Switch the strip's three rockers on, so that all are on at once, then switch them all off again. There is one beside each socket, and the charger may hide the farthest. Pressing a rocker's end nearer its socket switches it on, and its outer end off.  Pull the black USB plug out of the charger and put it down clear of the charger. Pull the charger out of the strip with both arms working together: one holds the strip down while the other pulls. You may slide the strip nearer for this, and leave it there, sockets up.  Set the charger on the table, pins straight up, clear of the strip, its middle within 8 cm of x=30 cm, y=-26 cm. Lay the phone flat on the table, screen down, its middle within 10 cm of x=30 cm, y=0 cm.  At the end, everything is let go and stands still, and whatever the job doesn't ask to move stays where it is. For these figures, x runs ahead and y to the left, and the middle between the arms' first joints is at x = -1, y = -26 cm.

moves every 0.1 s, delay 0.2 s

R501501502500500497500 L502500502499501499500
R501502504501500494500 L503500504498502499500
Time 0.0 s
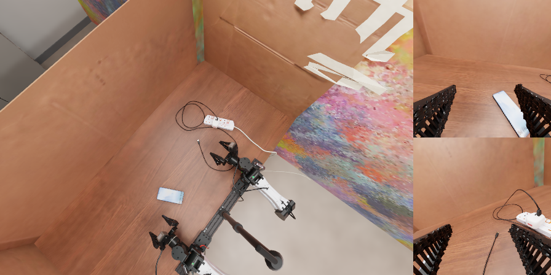C574 R511778316420502560556537574097 L433784217425512565563486576098

R503503508502500487500 L507497509496505497500
R504500510503499481500 L510493512495507497500
R506497516506497474500 L515486517493510497500
R506498520507494469500 L518478521492513498500
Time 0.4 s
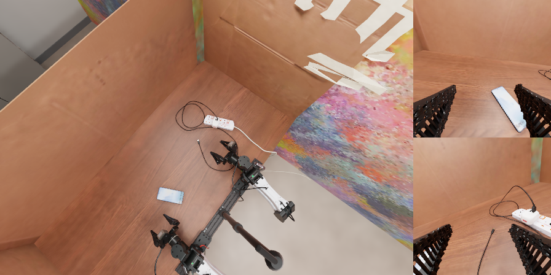C574 R513782319423514562562533571097 L435789220429521567566485574098

R507502526507490465500 L521478525489515497500
R508504529506486463500 L523478527488516497500
R512506536505481465500 L524479527487516498500
R515508541504476467500 L523479527487516499500
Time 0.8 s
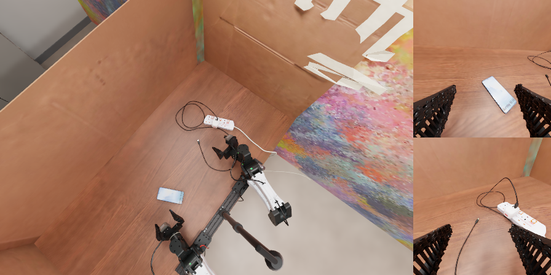C574 R518786328432544559569512571097 L444788227445538574577488563098

R520514547502472473495 L522480526488516500500
R524517550502469479495 L522480526488516500500
R529521551502469487500 L521481523490514501500
R532523549502469493500 L519481521492513501500
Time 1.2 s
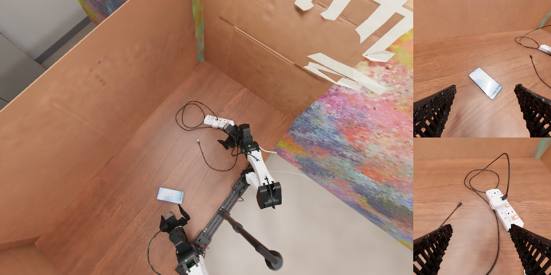C574 R527795343442572538557502582093 L453787235463555575587493548098

R529519543504472499500 L513482517495510502500
R525517538506475503500 L509482515497508503500
R516509527508481504500 L506483510499505503500
R510505520508486505500 L503484507501503503500
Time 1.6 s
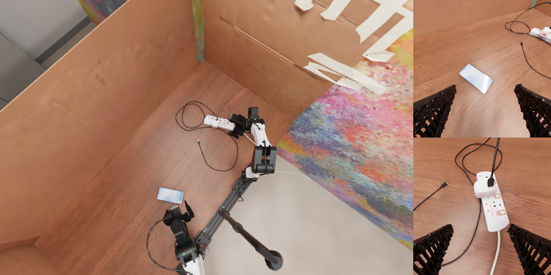C574 R539805357440578518537507592093 L459786239474565572593496537098

R503499512506490504500 L500484506503501503500
R500497509505494504500 L498484505503501503500
R498496506504496503500 L498484505503501503500
R498496505502498503500 L498483505503501503500
